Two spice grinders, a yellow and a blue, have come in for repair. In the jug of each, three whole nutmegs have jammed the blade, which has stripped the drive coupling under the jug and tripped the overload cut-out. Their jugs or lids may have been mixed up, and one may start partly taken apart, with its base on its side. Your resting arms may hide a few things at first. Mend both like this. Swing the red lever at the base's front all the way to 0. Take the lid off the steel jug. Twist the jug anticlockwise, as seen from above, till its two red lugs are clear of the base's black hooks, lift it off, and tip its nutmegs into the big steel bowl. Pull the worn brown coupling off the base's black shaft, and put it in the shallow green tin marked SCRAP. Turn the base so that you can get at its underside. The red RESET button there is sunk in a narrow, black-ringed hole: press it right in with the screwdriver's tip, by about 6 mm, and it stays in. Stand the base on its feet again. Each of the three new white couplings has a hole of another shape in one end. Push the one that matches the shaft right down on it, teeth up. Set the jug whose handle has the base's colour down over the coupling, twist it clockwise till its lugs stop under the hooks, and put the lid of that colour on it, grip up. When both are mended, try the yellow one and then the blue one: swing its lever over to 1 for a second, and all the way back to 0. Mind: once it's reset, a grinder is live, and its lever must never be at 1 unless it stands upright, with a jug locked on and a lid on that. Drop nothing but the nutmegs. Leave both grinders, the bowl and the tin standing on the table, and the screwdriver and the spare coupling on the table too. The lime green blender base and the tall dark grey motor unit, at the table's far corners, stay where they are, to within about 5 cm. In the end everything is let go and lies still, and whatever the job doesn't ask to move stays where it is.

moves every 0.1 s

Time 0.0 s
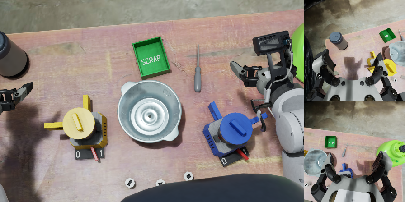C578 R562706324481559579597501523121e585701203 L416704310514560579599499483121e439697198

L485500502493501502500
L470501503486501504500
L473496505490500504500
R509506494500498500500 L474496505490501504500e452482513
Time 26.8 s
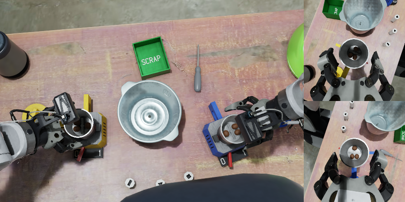C578 R553735281435571473462500593103e626632254 L456735286564570532544500410103e390664196

R498502498500499500460e495496506 L501502500500500500460
R499501500500499500460e496496505 L500500500500500500460
R501500500500499499460 L499500500500500500460
R501500500500500499460 L499500500500500500460
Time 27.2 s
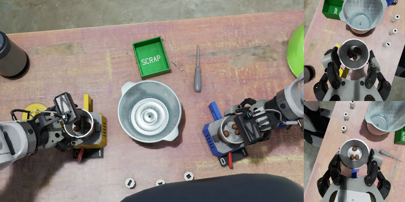C578 R552735281435571473462500592082e625631256 L456736286564570532544500410083e390664197

R501500500500500500460 L499500500500500500460
R500500500500500500460 L499500500500500500460
R500501499
R500501499
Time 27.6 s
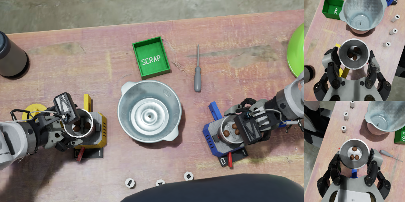C578 R552735281435571473462500592082e625631256 L456736286564570532544500410083e390664197

hold
hold
R501500499500493500490 L500500500500493500490
R501500499500485500490 L500500500500486500490
R500501500500482500490 L500500498499483500490
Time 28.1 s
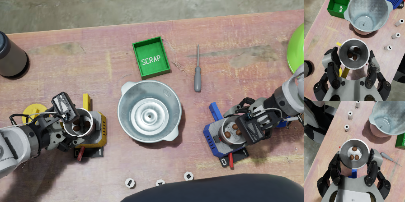C578 R553735280439571465450500586082e621631259 L456736287559570540556500417083e390663194

R499501500500482499490 L500500498499483500490
R499501500500483499490 L501500498500483500490
R499501501500482500490 L501500498500483500490
R500501500500482500490e470495522 L501500498499483500490
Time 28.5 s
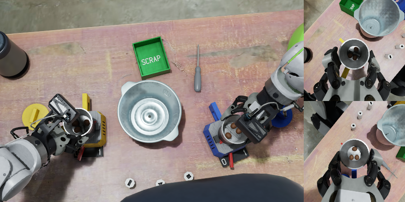C578 R553735280449571450430500571082e612631266 L455736288547570554575501434083e390663189

R499501500500482499490e469495521 L501500498499483499490
R501501501501482499490 L502500498500483499490
R501501502501482499490 L502500498500483499490
R500501501500482499490 L502500498500483499490
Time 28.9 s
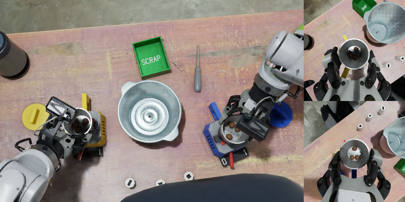C578 R554735280464571440414500551082e602631273 L455736288532570564589501455083e393666184

R500501501500482499490 L502501498499483499490e517519486
R499501501501490500490 L503501497499490500490e513514490
R499501501501497500490 L503500497499497499490
L502500498
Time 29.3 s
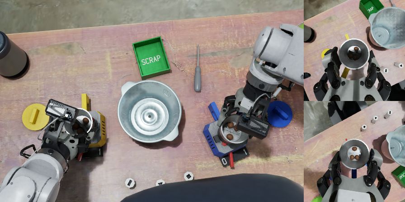C578 R554735281472571436409500540082e596631275 L455736288524570567594501466083e397670182

L502500498
L502500498
L502500498
L501500498
L501500499
L501501499
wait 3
L501488499
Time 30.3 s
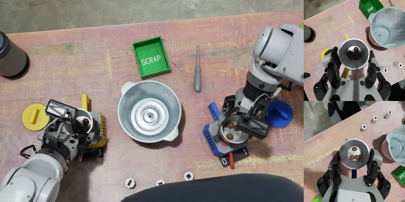C578 R554735281472571436409500540082e596631275 L455735287524570567594500466083e396670181

L501476500
L500468502
L499468503
L512478509499504504490
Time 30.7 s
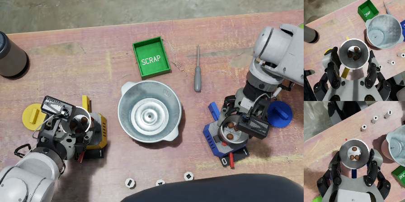C578 R554735281472571436409500540082e596631275 L456726287524572565594500465083e394668183

L525487517497508508490
L525489519498508506490
L525491520498508505490
L528495520496509507490
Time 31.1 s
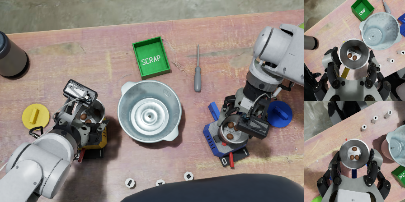C578 R554735281472571436409500540082e596631275 L465724293524579557589506454083e399675196

L525493518498508505490
L525493519498508505490
L527497520495510507490e526513542
L525495519497509505490
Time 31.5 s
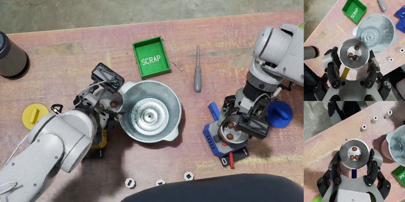C578 R554735281472571436409500540082e596631275 L475724299525584548581509442083e407680211

L525494520498508504490
L528497519495510506490
L525495517497508505490
L525495519497508505490e518489539
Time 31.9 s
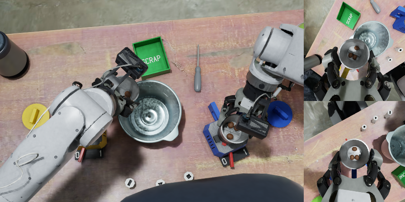C578 R554735281472571436409500540082e596631275 L485724305524589539572510432083e415681225

L527498519495510506490e522485545
L523495518497508505490
L511495511505524510490
L502498504511543516490
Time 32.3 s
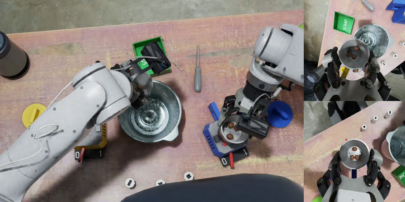C578 R554735281472571436409500540082e596631275 L492723309523592532547519414083e419675238

L498498503514549518490e482470519
L497498504514549518490e484469518
L497497503514550519490
L498497503514549518490
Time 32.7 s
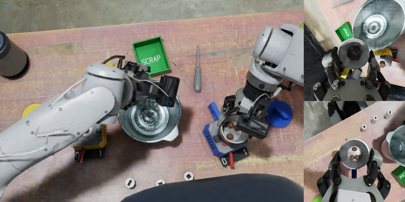C578 R554735281472571436409500540082e596631275 L491724310523592532470538412083e414664244

L498497503514549517490
L498498503513549518490e489433531
L494497504515552520490e496424532
L492497505516555522490e505423528
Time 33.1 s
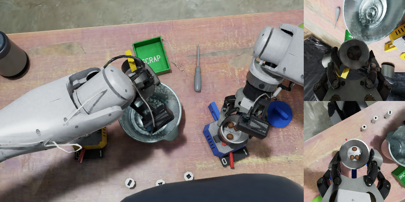C578 R554735281472571436409500540082e596631275 L492723310525591532417537458083e412645253

L504498511508542518490e525438529
L517497517500527513490e542454529
L518495521499512506490
L514496515504506503490
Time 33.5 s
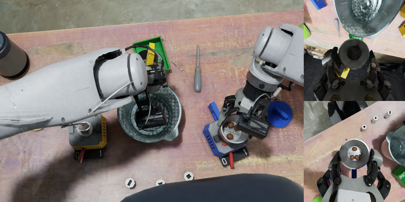C578 R554735281472571436409500540082e596631275 L497723314522594525404525488083e422630262

L513499508508506502490
L510498501513504500490e502495501
L504499495516502499490e492500497
L499499491517501499490
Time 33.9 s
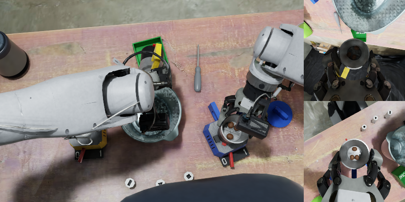C578 R554735281472571436409500540082e596631275 L500723316521588543403525498083e423630262

L500500490518500498490
L501501489517500497490
L502501489517501497490e496510497
L501500490517501498490e501508499
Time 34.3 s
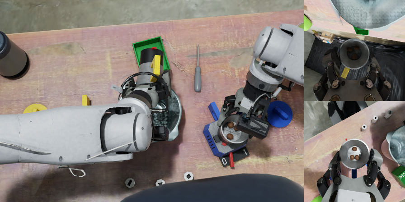C578 R554735281472571436409500540082e596631275 L500722313523573564404526504083e419637260

L500501489517501499490
L501501493510500499490
L500504492508500499490
L500498496513500498490e506507501
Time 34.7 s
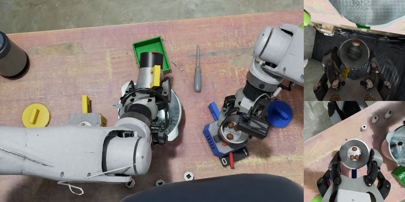C578 R554735281472571436409500540082e596631275 L500722311523560577404526509083e419642259

L500502492510501498490e508504503
L501502492511501499490
L501497496514500499490
L501502493510500499490
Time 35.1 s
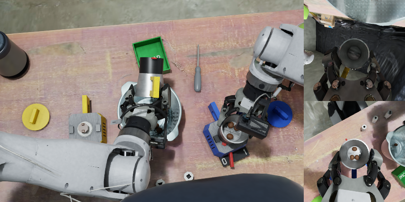C578 R554735281472571436409500540082e596631275 L500722309524546586404525513083e422647259

L500502495505500500490
Le504497503
L501498501e504495504
L501497503
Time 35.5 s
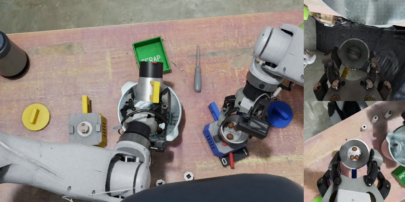C578 R554735281472571436409500540082e596631275 L500723307523544587404524514083e423648259

L501497503
L501497502
L501497501
L501497502
L501497502
L501497502
L501497502
L501497502
L501498501
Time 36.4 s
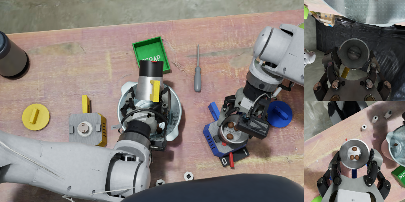C578 R554735281472571436409500540082e596631275 L500722308524544587404524514083e422647259

hold
hold
R500490500 L486499504496500495490
R500480500 L472499508492499490490
R500480501 L470499510494498493490
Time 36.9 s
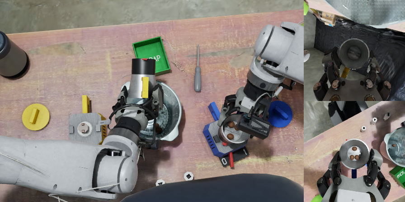C578 R553731281472572436408499540082e597628274 L494722309527547584406534512083e416643257

R501479501 L471499509494498493490
R501476500 L469500508492498490490
R501479501 L470499509494497493490
R488488509506499501490 L471499509494497494490
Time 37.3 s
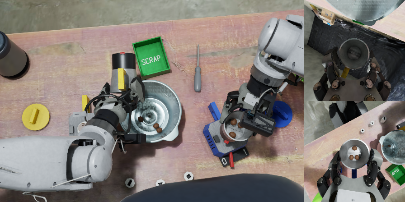C578 R553724281472573437408499540082e599622273 L483723312531551580411545505083e407637252

R476493516512497502490 L470500508491498491490
R475492514511497503490 L471499509493497493490
R474493514511497503490 L470498510494497494490
R471495517514496502490 L468499509491497492490
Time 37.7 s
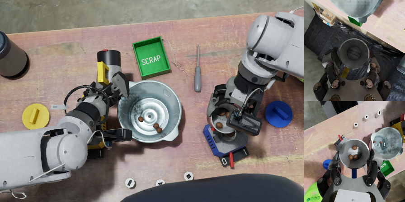C578 R544723288472582450407489535082e598619273 L473723314536556575417556497083e399632245

R474494514511496502490 L469499510493496494490
R473495513511496501490 L470498510494496493490e482496480
R471498517514496501490 L469500508491497491490e482497478
R473496513511496501490 L470499510493497494490
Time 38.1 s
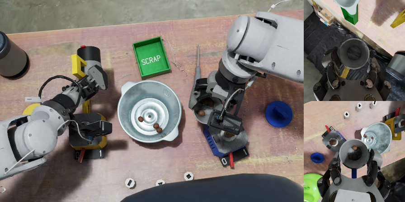C578 R533723294472589464406482528082e595617274 L460724316539560570424564487083e392629237

R473496513511495501490 L472498510493497493490
R471498517513495500490 L470497511492497491490
R473497513511495500490 L470498511494496494490
R473497513511495500490 L471497511494496493490
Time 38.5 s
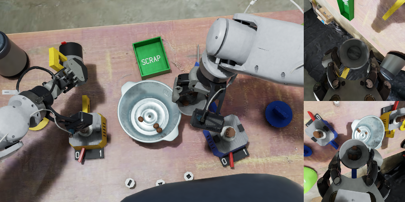C578 R523722301474594478404478519082e590616275 L450724319543563565432570478083e389628232

R470498516513495500490 L470498510491497491490
R474498512511496501490 L470498511493496494490
R474499511511495500490 L485497507490487487490
R471500515513495499490 L499497502484479478490
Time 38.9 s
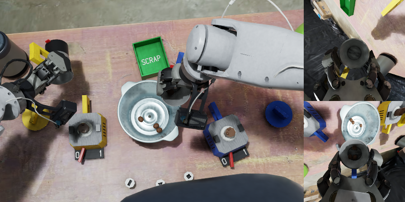C578 R513722307474596494404475509082e585616276 L442723321546564562449576459083e387628230

R473499512510495500490 L501500500486482482490
R474499513510495499490 L500500500486482483490e496510492
R472500518514495498490 L500500500483477478490e496511491
R473499513511495499490 L500499500487481481490
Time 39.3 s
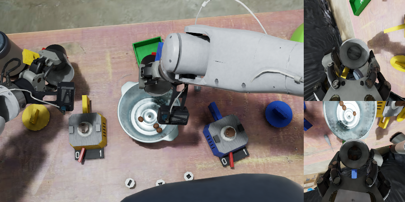C578 R502722313475596509403475498082e577617278 L442723321546564562487574434083e386631227

R477499508511496499490 L500500499485480480490
R478499512516497499490 L500500499480474475490
R483500502518497500490 L500500500478470472490
R490501493518498502490 L500500500477470472490
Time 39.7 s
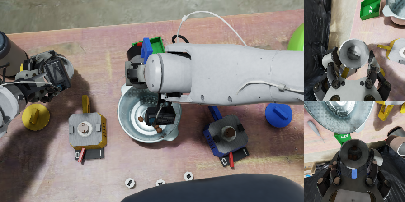C578 R495721317474591531404476489082e573618278 L442723321546564562539548422083e386633226

R498502488516499503490 L492512502482481480490
R502501488516499504490e509506500 L483524505487492489490
R502501491510499502490e504503500 L485520504493496496490e504513504
R503503490509500501490 L487520504493496496490e505514505
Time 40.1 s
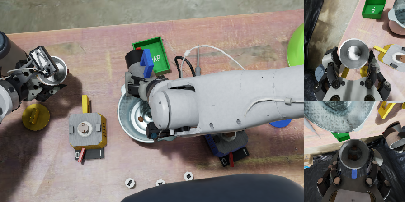C578 R495721314469582549405474483082e576621278 L438731321548567557555528421083e387637228

R502500494515501503490 L486525504490496492490
R502503490509500502490 L485520504493497495490
R503505489509499502490 L485520505493497495490
R503500495514500503490 L487522504491496493490
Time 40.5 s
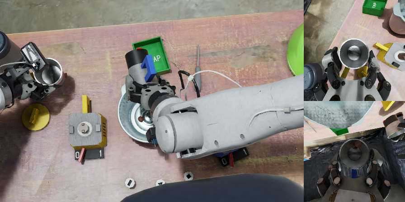C578 R495720313466569563406473478082e577626279 L432739323552569551560513421083e391642232

R503504491509500502490 L487520504493496496490
R502504491509500502490 L490517503495497497490
R501501494513500502490 L493516503495498496490
R501505491511499501490 L492516502495498496490
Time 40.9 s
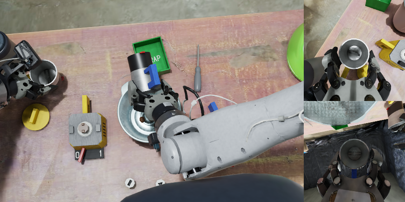C578 R496720311464556574407474475082e576633279 L428746323554570547563503423083e395647236

R500504490510499502490 L495513502497498498490
R500502492511499502490 L497511501
R500504491509499502490 L499509500499499498490
R500504493506500501490 L499507499
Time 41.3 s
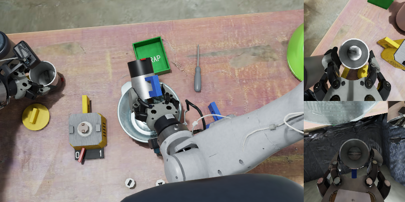C578 R496721308461544581408474470082e575640278 L426750324554570546565501424083e398650238

R500502497 L500507500
Re505508498 L501507500
Re507506498 L502508499
L501507498
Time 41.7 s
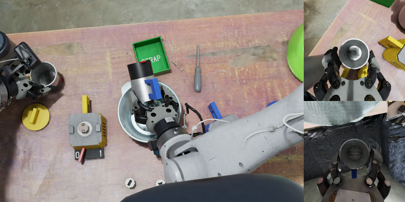C578 R496721307461543582408475470082e575642278 L426753324554570547565501424083e400652239

L501504498500500499522
L501502499500500499522
L501501499500500500519
L501501498
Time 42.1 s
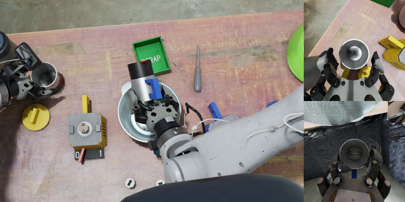C578 R496721307462543582408475470082e576642278 L427753324554570547565501424103e400653239

L500501498
hold
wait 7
R514500505496500504490
R528501509491500509490
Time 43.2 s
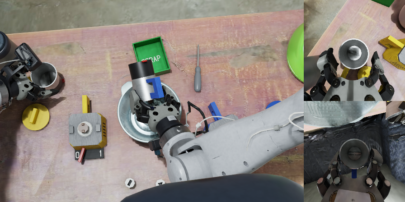C578 R498722308459545579410469471082e579641278 L426753324554570547565501424103e400653239

R529500511494502506490
R531498512494502506490
R531499509491501509490
R530499511494502506490
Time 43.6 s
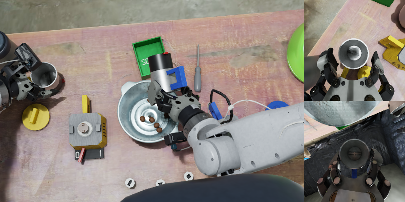C578 R510722312455549575413457476082e592636276 L426753324554570547565501424103e400653239

R515498506490511516490
R503499500483519529490
R501500499479524535490e529532482 L495493496
R502501499479524535490e527533480 L490486492
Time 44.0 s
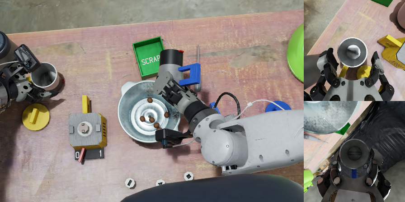C578 R511721313455550574435425512082e602642271 L425752322554570546565500424103e398652238

R502501499480524536490 L486481492
R501502498480524535490 L488480493
R501502498479524535490 L488480492
R500501499480523535490 L488480492
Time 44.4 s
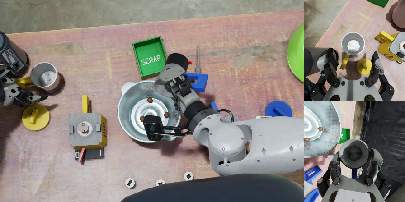C578 R511722313456551574481414548082e608651265 L421746319554570546565500424103e393646233

R515501504483515524490 L491483493500501500500
R529501508486506513490e531498474 L495486493500502501500
R535499512491504507490e530493475 L498489494
R535498512491504508490 L504491492500504501500
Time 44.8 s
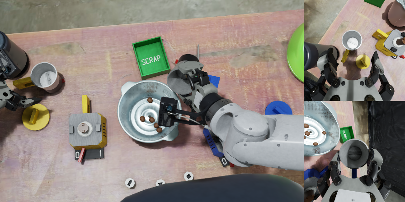C578 R520723315452556567509427568082e620652256 L419740314555571545563500423103e389642229

R534500510489503508490 L509492490500506502500
R534498513491504507490 L510493491500506502500
R534496515491504507490 L512494490500506503500
R535497514490503508490 L514496488499508503500
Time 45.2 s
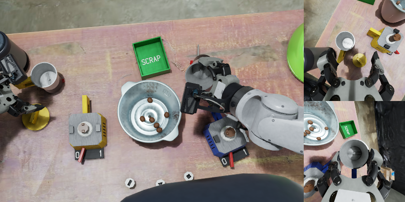C578 R530724318448561560517439577082e627649250 L422739310556573540557501418103e387639227

R534497515492503507490 L515496489499507502500
R535501515491504507490 L514497489500507503484
R534504514488504508490 L516497487500509503484
R530503513491504506490 L514497490500507502490
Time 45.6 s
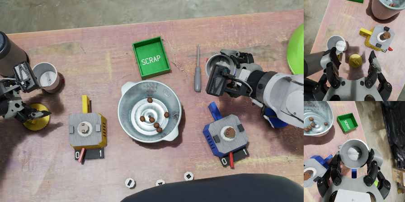C578 R545725323444565551527456586082e631646245 L429738304558575532547502412089e387637226

R527508513491504506490e502503495 L514498490500507502485
R526515511488504507490e499507499 L516499487499509502487
R524515510490504506490 L514498489499507502491
R519518508490503505490 L514498490500507502485
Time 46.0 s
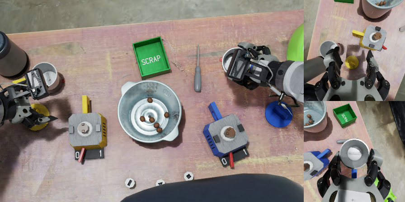C578 R555730327441568543534472590082e631647244 L434738299558577525538501407073e386637226

R516524507488503506490 L515498488500508502486
R516524507490504505490 L514498489500507502492
R514526506490504505490 L515498489500508502486
R513528505489503505490 L515499488500509502487
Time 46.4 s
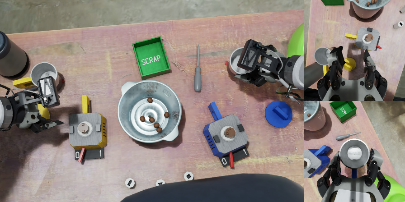C578 R561738330438570536539487591082e628650247 L439738295559579519529501404058e386636226

R512526505490502504490 L514499490500507502491
R507522504493502503490 L515498489500507502495
R503519502495501502490 L515498488500508501500
R501517500496501502490 L515498489499508501500
